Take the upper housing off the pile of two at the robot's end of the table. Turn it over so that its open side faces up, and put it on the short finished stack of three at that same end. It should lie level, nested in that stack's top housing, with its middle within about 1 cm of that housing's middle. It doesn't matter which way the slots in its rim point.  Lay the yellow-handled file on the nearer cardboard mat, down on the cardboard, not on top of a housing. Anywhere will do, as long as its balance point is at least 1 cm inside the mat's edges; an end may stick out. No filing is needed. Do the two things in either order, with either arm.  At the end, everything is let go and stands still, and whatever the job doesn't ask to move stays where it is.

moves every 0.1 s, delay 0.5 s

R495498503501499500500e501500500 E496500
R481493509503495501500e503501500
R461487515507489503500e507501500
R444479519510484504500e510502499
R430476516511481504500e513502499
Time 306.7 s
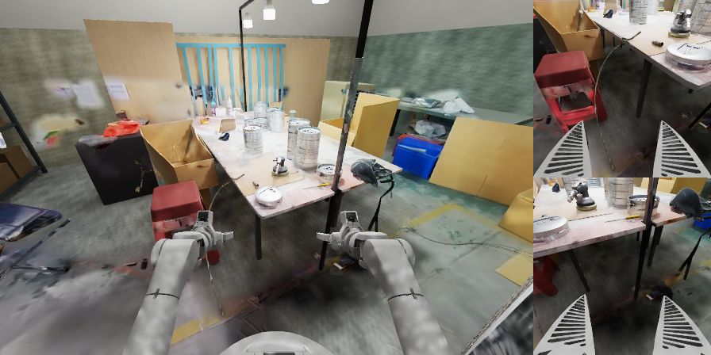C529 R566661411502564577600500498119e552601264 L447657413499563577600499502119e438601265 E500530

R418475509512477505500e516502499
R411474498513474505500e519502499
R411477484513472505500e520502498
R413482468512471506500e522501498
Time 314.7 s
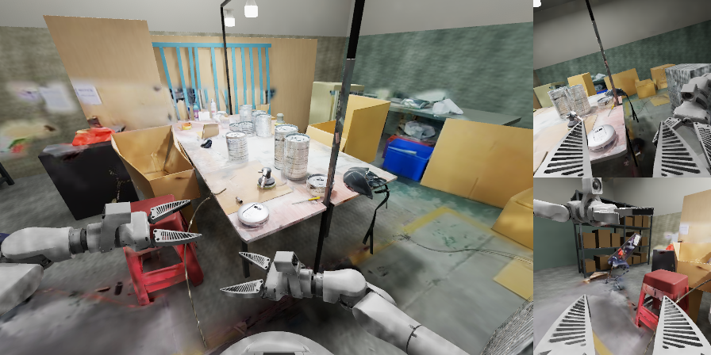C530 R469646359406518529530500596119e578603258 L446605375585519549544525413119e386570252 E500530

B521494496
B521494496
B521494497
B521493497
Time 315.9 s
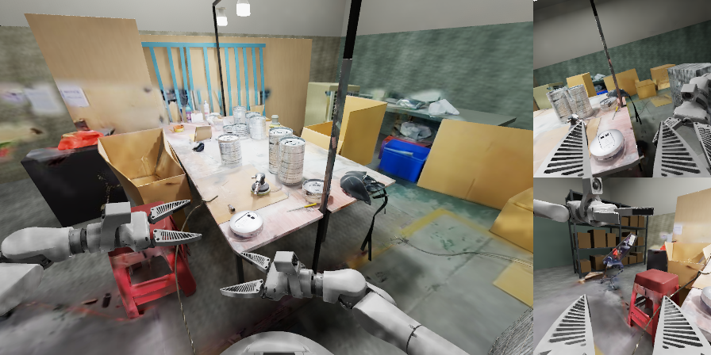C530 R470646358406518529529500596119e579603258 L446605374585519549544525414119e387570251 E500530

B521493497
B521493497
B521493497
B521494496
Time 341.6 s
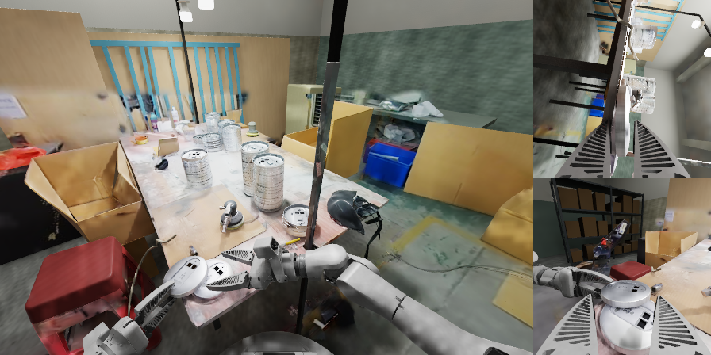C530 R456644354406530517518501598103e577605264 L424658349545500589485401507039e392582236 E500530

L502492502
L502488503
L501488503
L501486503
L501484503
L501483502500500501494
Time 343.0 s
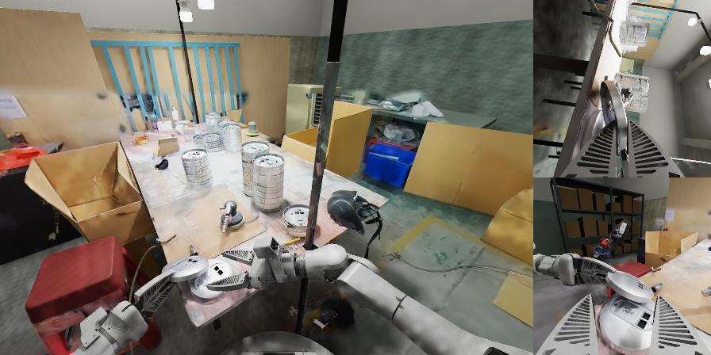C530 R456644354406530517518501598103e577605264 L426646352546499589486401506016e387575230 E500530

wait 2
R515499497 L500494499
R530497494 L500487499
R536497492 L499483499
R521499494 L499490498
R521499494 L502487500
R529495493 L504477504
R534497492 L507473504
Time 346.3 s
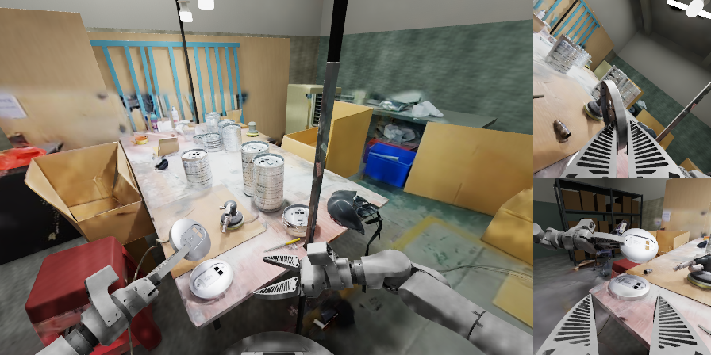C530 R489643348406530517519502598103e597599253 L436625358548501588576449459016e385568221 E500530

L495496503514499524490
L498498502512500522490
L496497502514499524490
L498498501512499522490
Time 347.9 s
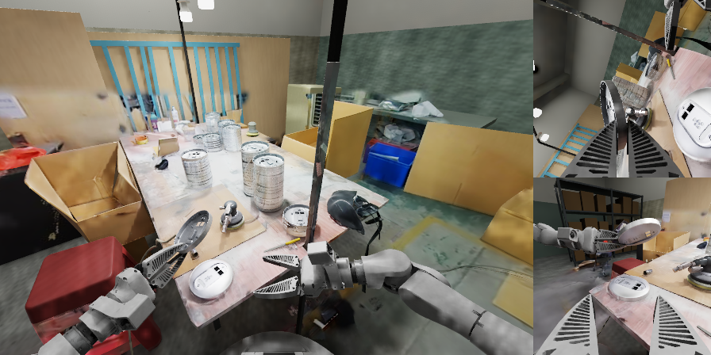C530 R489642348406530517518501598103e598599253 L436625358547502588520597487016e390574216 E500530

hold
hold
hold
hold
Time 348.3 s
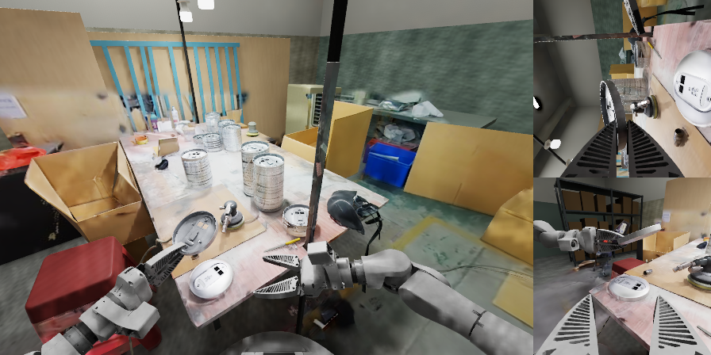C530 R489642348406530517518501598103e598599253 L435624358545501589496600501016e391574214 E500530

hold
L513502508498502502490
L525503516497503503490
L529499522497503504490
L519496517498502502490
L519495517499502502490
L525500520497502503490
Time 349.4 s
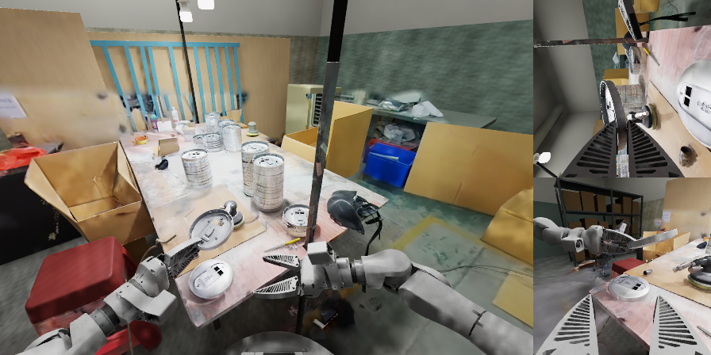C530 R489642348406530517518501598103e598599253 L448627365549509587491599495016e391577220 E500530

L528496524497503503490
L518494518499502502490
L519494518499501502490
L525499521497502503490
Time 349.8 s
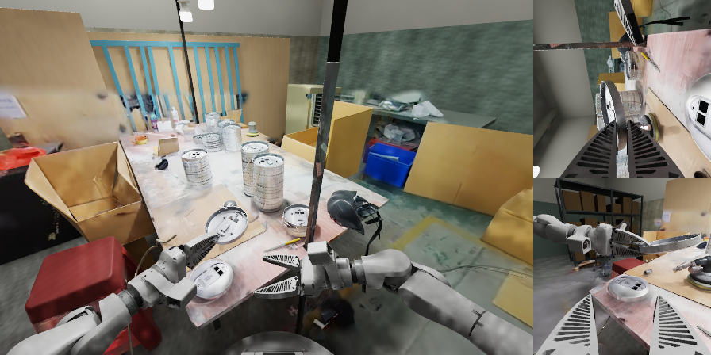C530 R489642348406530517518501598103e598599253 L458628372551515585486599491016e391580226 E500530

L529496524498503503490
L518494519499501502490
L517496519498501503490
L525499521497502503490
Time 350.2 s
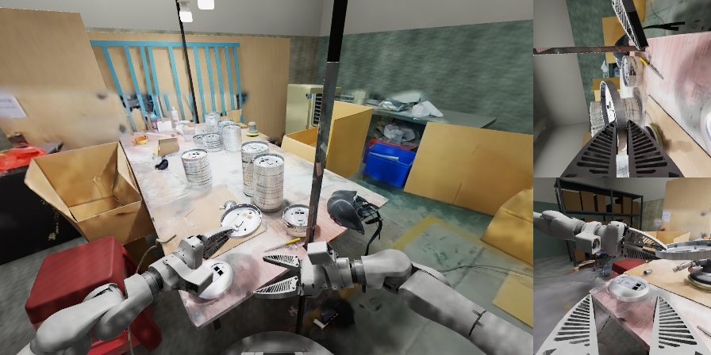C530 R489642348406530517518501598103e598599253 L468629379553521582482597487016e392583235 E500530

L528495525498503503490
L517496520
L517496520499501502490
L524501521496502504490
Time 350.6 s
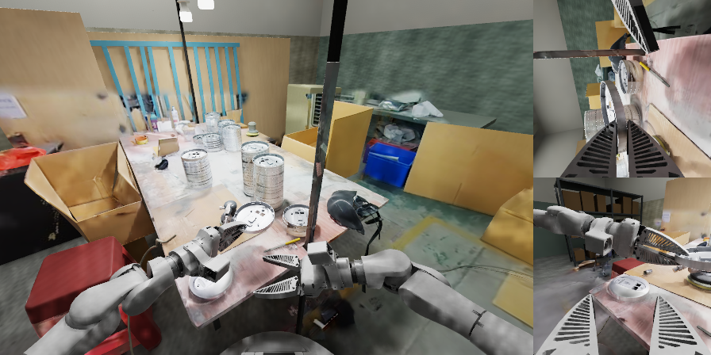C530 R489642348406530517518501598103e598599253 L478630385555527579477596483016e394586244 E500530

L527497525497502504490
L518494520
L518496520499501502490
L524501521496502503490
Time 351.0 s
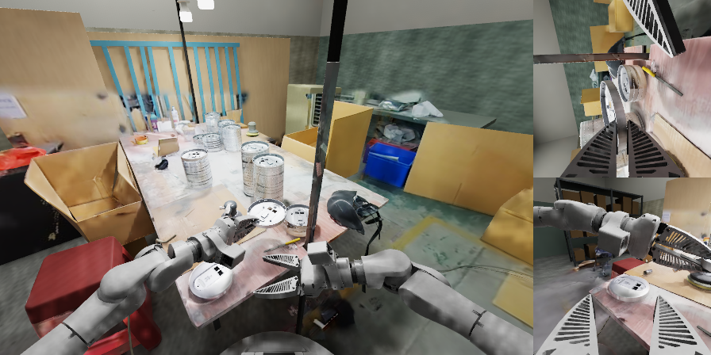C530 R489642348406530517518501598103e598599253 L489630392557532576473594481016e398588255 E500530

L526497524497503503490
L520495519499502502490
L517496516499501502490
L516500514498501502490
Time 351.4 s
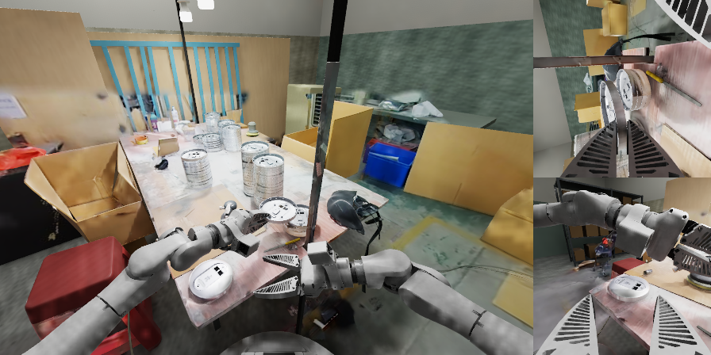C530 R489642348406530517518501598103e598599253 L499631399557538573468592477016e403590266 E500530

L513498514498501502490
L510498511
L509498509499501501490
L507500507
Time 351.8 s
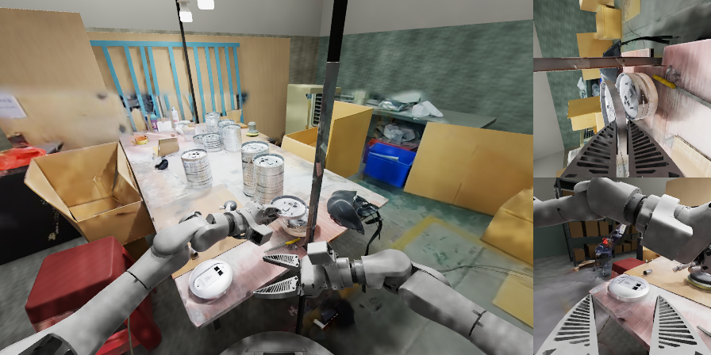C530 R489642348406530517518501598103e598599253 L508632406558543569464590475016e409589276 E500530

L506500506499501501490
L505501504
L504500504
L505501503
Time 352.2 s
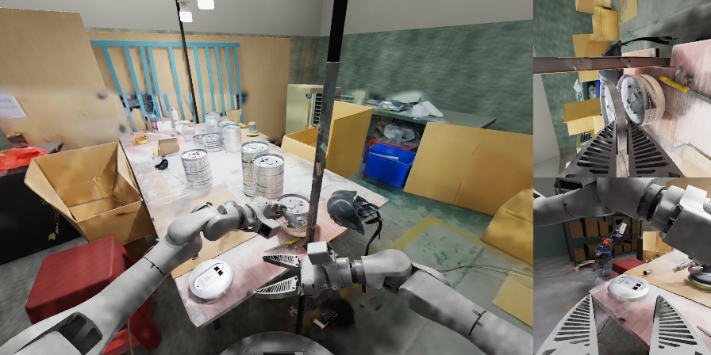C530 R489642348406530517518501598103e598599253 L513632410558545568462589474016e412588282 E500530

L504501503499501501490
L502500504
L501499503
hold
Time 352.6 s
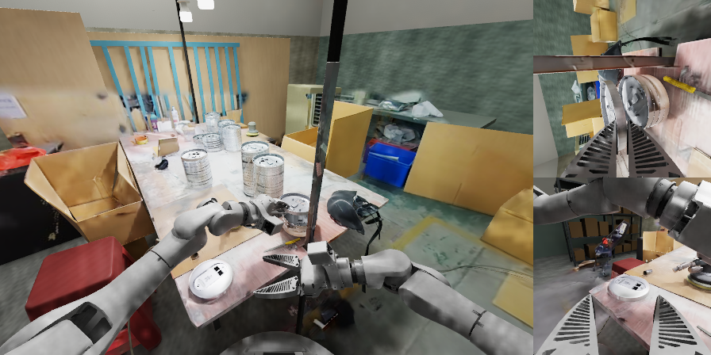C530 R489642348406530517518501598103e598599253 L515631412558546567461588473016e414587285 E500530

hold
hold
hold
hold
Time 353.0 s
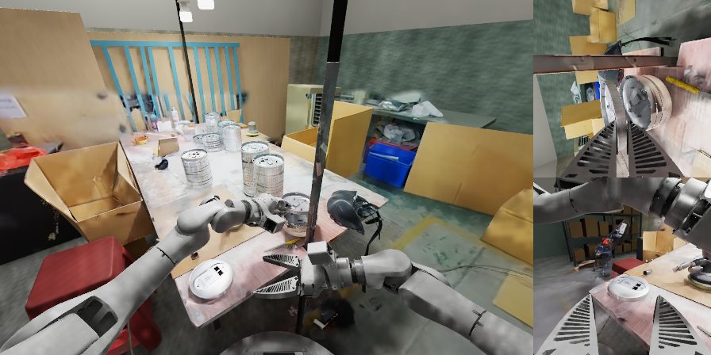C530 R489642348406530517518501598103e598599253 L516631413558547567460588473016e415587287 E500530

hold
L504509501499500501490
L507516502
L506515505499499501490
L504512506
L503508505499499501490
L502507504
L501505504
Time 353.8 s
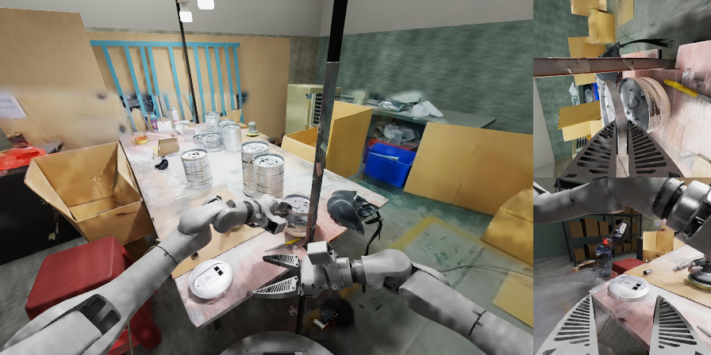C530 R489642348406530517518501598103e598599253 L518635412558548565459587472016e417587288 E500530

L499504503
L498504503
L498505502
L498505502
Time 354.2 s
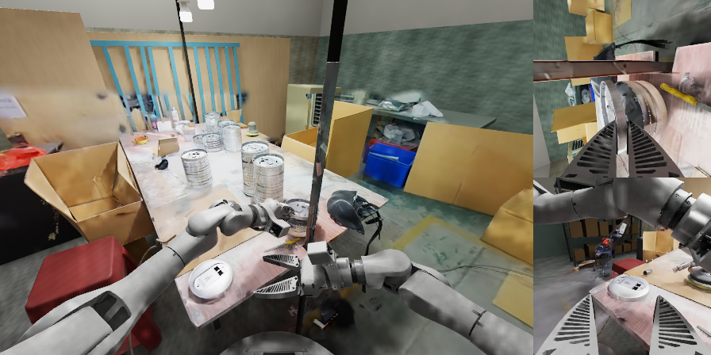C530 R489642348406530517518501598103e598599253 L520640413557550565459586470016e419587290 E500530

L498505502
L498503502
L497502502
L497502502
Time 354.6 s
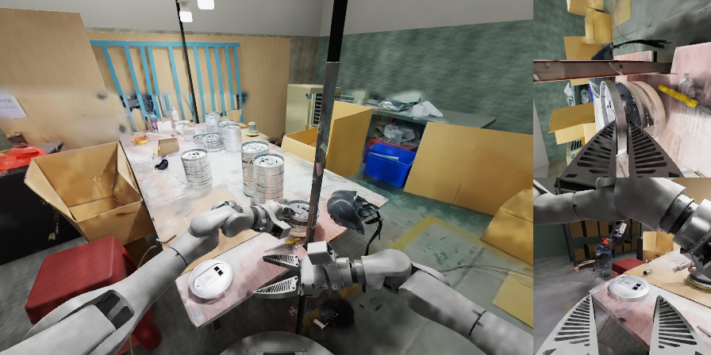C530 R489642348406530517518501598103e598599253 L521642414557550565459586470016e420587290 E500530

L497502502
L498501502
L498501501
L498501501
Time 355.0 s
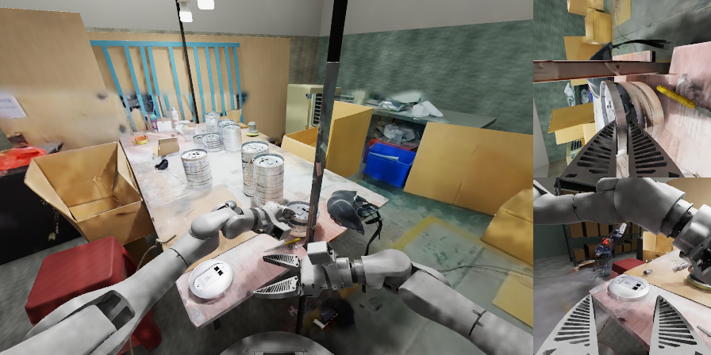C530 R489642348406530517518501598103e598599253 L521642414558550565459586470016e420587291 E500530

L497502501
L497502502
L497501502
L497501501
L498501501
L498501501
L497502501
L497502501
L498501501
L498501501
L497501501
L497501501
L498501501
L498501501
L498501501
L497501501
L497501501
L498501501
L497501502500500501514
L496501503500500501507
L496501501497500504505
L497501499493500507500
L497498497494500506500
L496498495496500504500
L495499494
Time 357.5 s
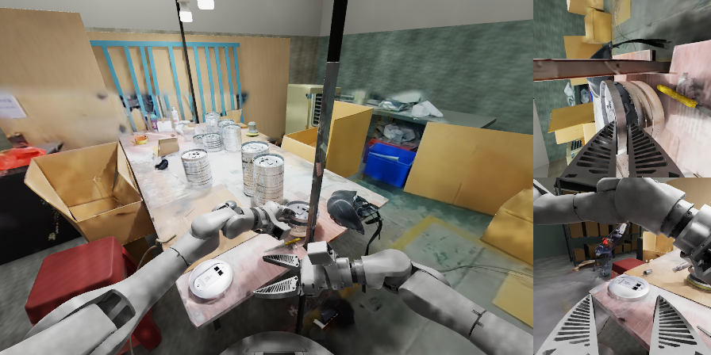C530 R489642348406530517518501598103e598599253 L520642414557550565459586470022e421586292 E500530

L492499494
L489498492
L488497490498500501500
L483477487497500502500
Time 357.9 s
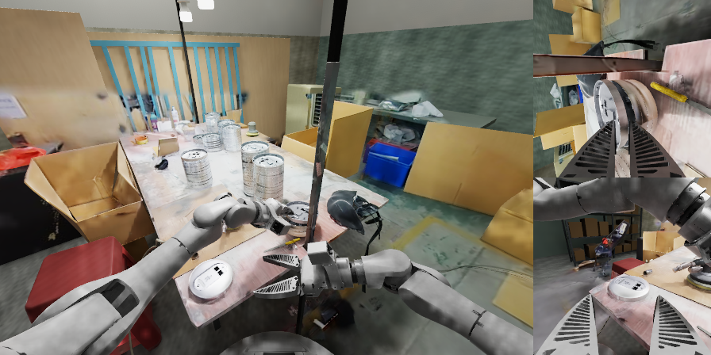C530 R489642348406530517518501598103e598599253 L519643413553560560452579463022e421585293 E500530

L478457485497499503500
L485470491
L495491498
L498501500
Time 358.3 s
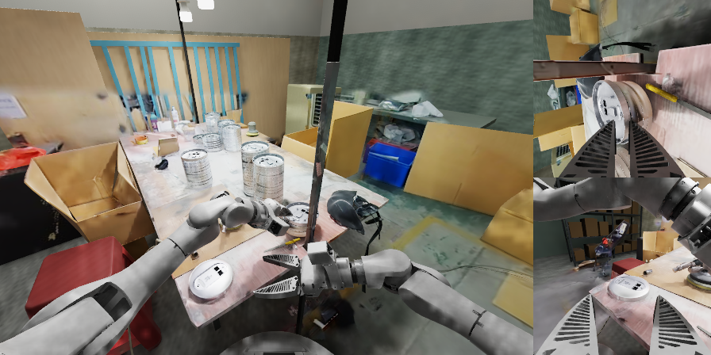C530 R489642348406530517518501598103e598599253 L516642409552562559451578462022e417584292 E500530

hold
hold
hold
hold
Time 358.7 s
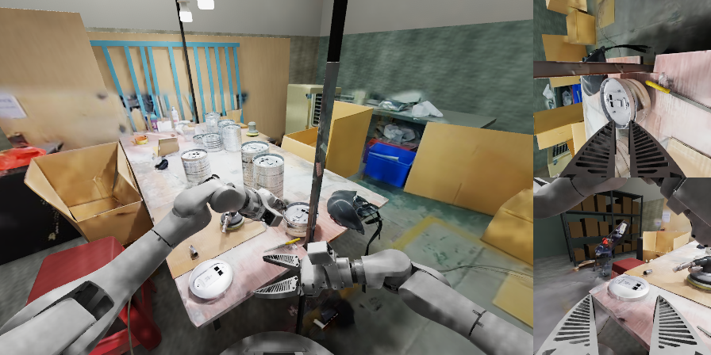C530 R489642348406530517518501598103e598599253 L511631406550564558449576460022e413583290 E500530

L499500500499500499500e499499500
L501499501497498496500e499498501
L501498502495495493500e499497502
L501498504492493490500e498496504
L501499505489491488500e498494505
L499500506487489487500e498493506
L496503506485487485500e498493506
L493507505482485485500e497492506
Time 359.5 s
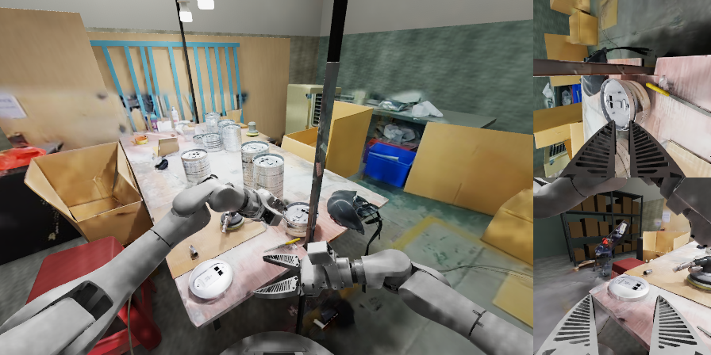C530 R489642348406530517518501598103e598599253 L511631405552564556455577455022e413582291 E500530

L491513502480485486500e498491507
L490515500479485487500e498491507
L488520496477484488500e498491507
L488522492477484490500e498491507
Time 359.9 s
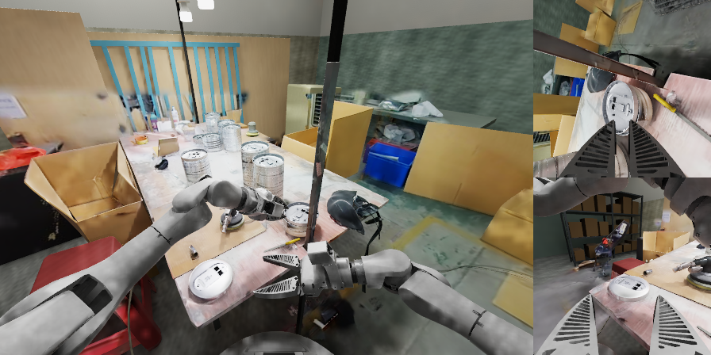C530 R489642348406530517518501598103e598599253 L513631406558563552479573435022e412580293 E500530

L488523488477486492500e498491506
L489522485478487493500e498492506
L491520482480489494500e497493504
L492518482482490495500e497493504
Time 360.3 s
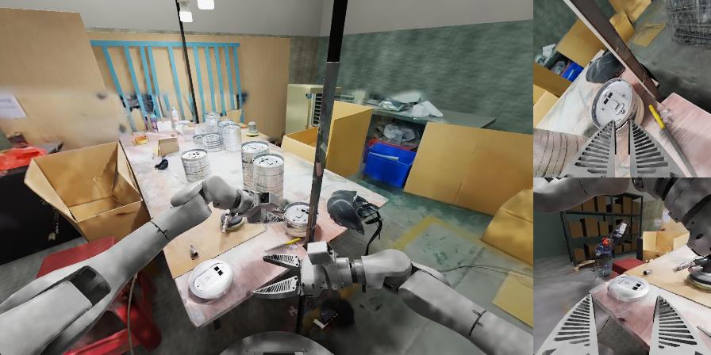C530 R489642348406530517518501598103e598599253 L510638404561566543509549413022e411577295 E500530

L493514484485492497500e498494503
L494510489489495498500e499496503
L496506493494497499500e499498502
L498503498e499499500
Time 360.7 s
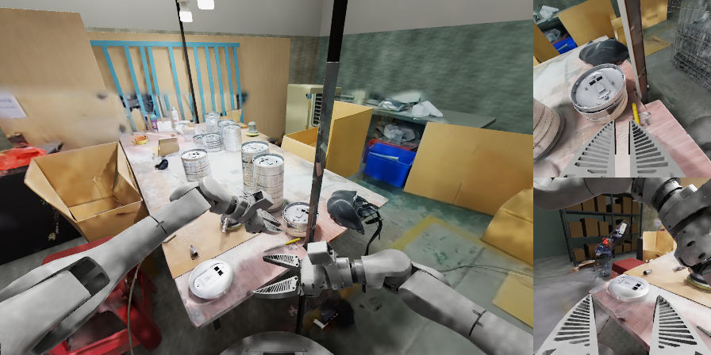C530 R489642348406530517518501598103e598599253 L507647397563571532529516406022e410574297 E500530

hold
hold
hold
hold
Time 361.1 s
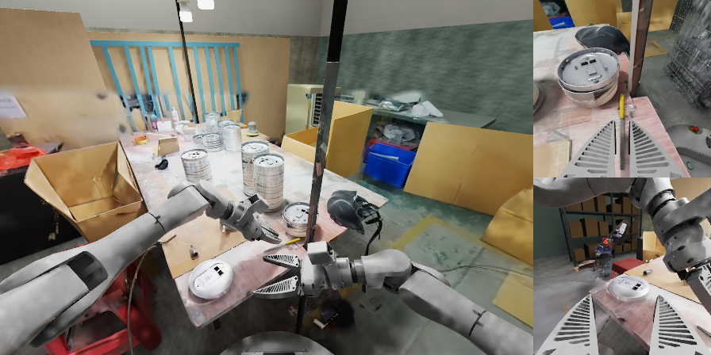C530 R489642348406530517518501598103e598599253 L506651391563573524538498407022e410572298 E500530

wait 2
L500502500
L500504500
L500506501
L500506501
L500506501
L500507501
L500507501
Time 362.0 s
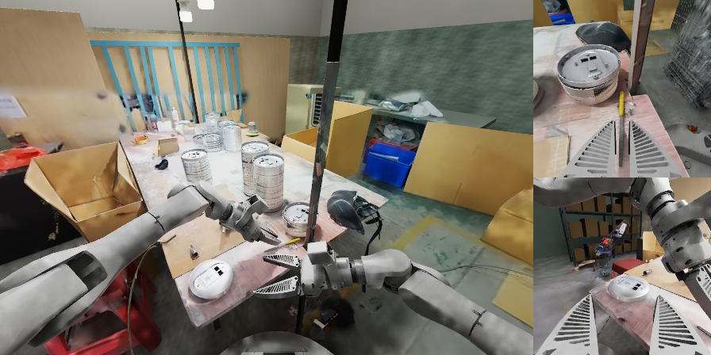C530 R489642348406530517518501598103e598599253 L505652391563574525538499408022e410572298 E500530

L500507501
L499507501
L499506501
L499506501
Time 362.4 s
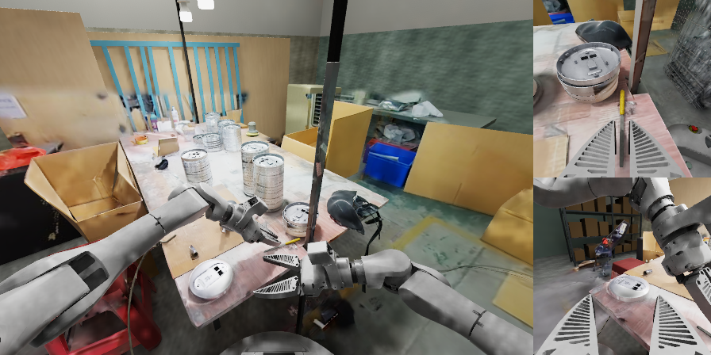C530 R489642348406530517518501598103e598599253 L505654392563574525538498408022e410572298 E500530

L499507501
L499508500
L499506500
L499506500
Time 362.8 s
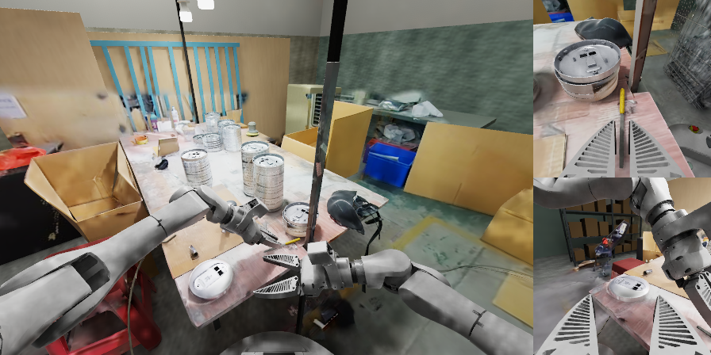C530 R489642348406530517518501598103e598599253 L505656392563574524538498408022e411573298 E500530

L499506501
L499506501
L499506501
L499506500
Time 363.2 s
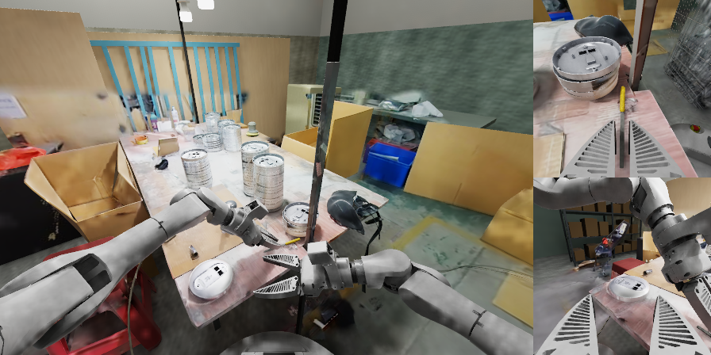C530 R489642348406530517518501598103e598599253 L505658392563573524538498408022e412573298 E500530

L499505500
L499504500500501500479
L499503500500501500479
L499502500500500501495
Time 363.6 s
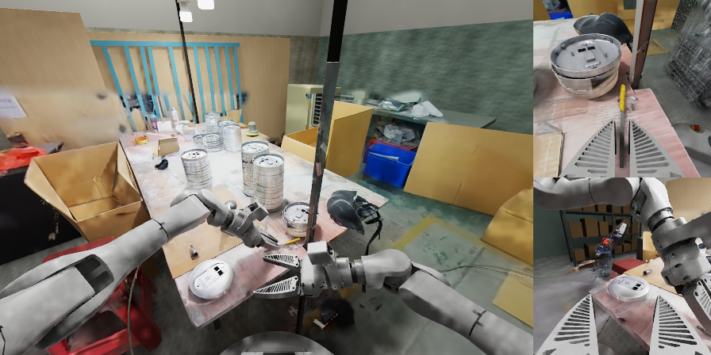C530 R489642348406530517518501598103e598599253 L505659392563573524538498408022e412574299 E500530

L500502500500500501495
L500500500500500500495
hold
hold
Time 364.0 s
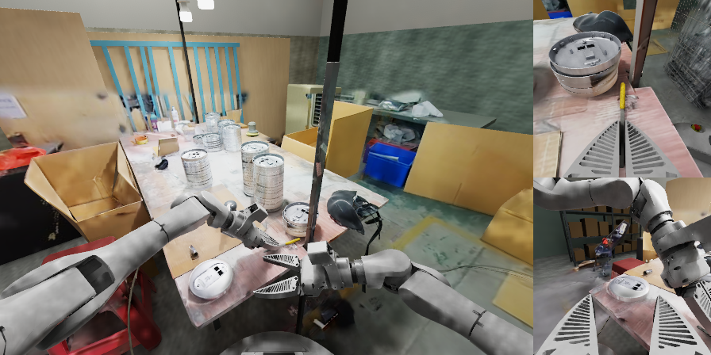C530 R489642348406530517518501598103e598599253 L505660392564573524538498407006e412574299 E500530

hold
L485490503
L470479505
L465477508500497500496
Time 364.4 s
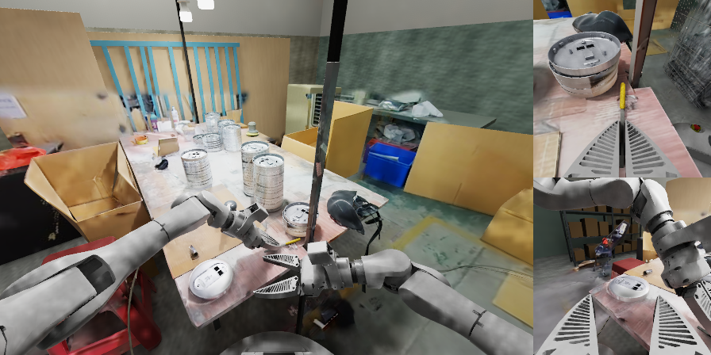C530 R489642348406530517518501598103e598599253 L506660392564573524538498407006e411573298 E500530

L468478509500494500496
L478484508500488501496
L484490508500483501496
L489494503499483500496
L490495503498483500496
L493494503499483500495
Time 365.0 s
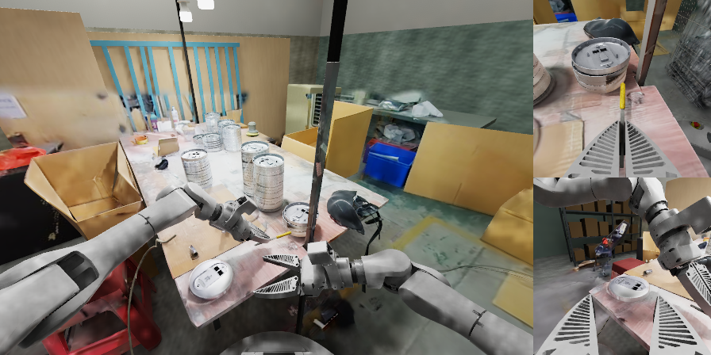C530 R489642348406530517518501598103e598599253 L494651395563573527541498409006e406571296 E500530

L494493504499483499495
L496503503499482499496
L498512504499482499496
L501516504498483499496
